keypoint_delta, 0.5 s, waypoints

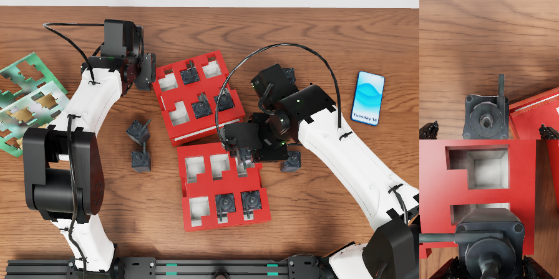R 101 749 230, -28 96 -1, -11 -2 99, 41. L -181 789 468, 3 83 56, 100 -1 -5, 63. Camera 903, 0 95 32, 100 0 0

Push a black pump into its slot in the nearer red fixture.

R498513505499499534508502452 L498536505493505493502504491
